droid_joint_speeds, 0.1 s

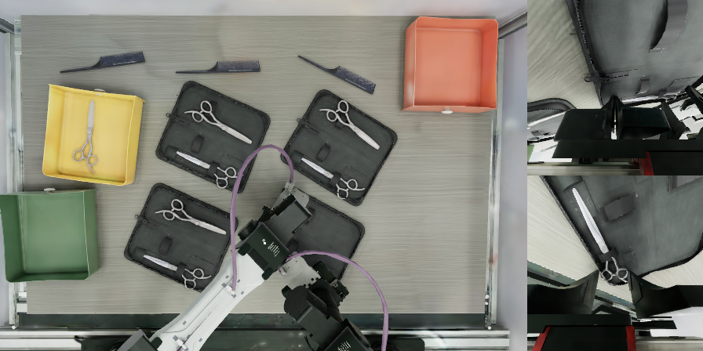R joints 47 81 39 -33 7 5, 168 -147 27, 26 11 -96, 65 -75 9, 56. L joints -47 133 105 -58 11 -19, 264 -35 17, -10 -18 -98, -46 -86 21, 0. Camera 450 -5 844, -3 -2 -100, 1 -100 2

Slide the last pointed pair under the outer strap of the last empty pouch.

[0.03, 0.02, 0.02, -0.03, 0.06, 0.02, 0.46, 0.00, 0.00, 0.00, 0.00, 0.00, 0.00, 1.00]
